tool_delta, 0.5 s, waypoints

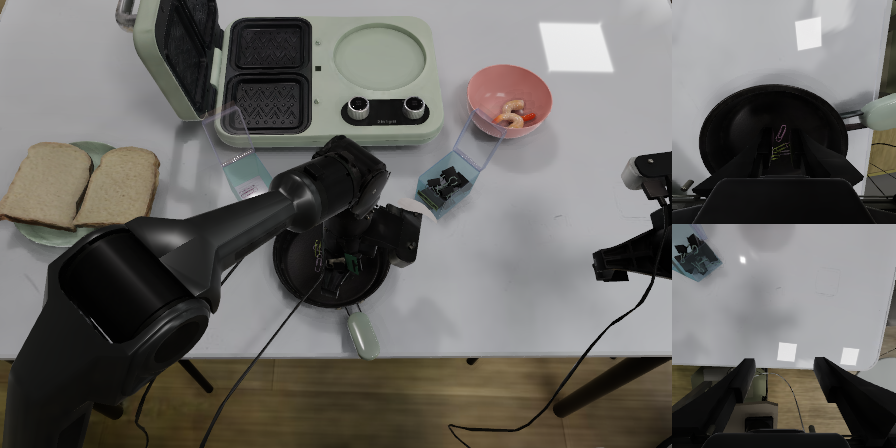R 346 539 236, 6 97 22, 99 -8 9, 70. L 11 662 294, -2 100 -1, -25 -2 -97, 19. Camera 680, 0 88 47, 100 0 0

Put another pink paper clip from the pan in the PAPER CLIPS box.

R500500500 L500501509501500499500
